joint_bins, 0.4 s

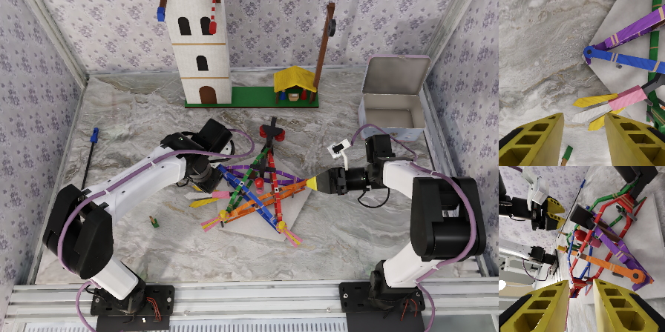R joints -1 92 42 -25 -73 -15, 265 -148 109, 8 95 -29, 49 -29 -82, 23. L joints -38 93 69 -53 -12 1, 290 133 107, 31 4 -95, -56 -80 -22, 39. Camera -152 2 953, 49 1 -87, -1 -100 -2

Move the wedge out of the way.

128 128 128 128 128 128 63 153 115 111 116 135 181 109
